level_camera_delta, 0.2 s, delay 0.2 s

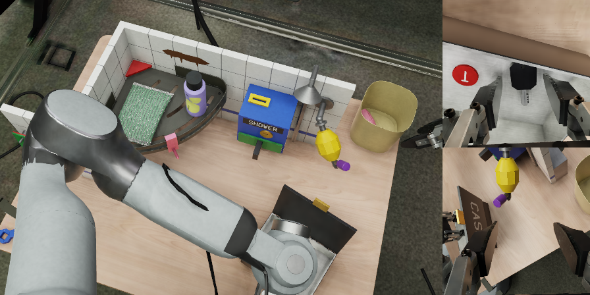R 337 729 365, -54 83 15, 70 35 62, 59. L 109 976 204, 7 97 24, -96 1 27, 41. Camera 994, 0 90 43, 100 0 0

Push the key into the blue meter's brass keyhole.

R500500500500500500501 L500501502501500500501
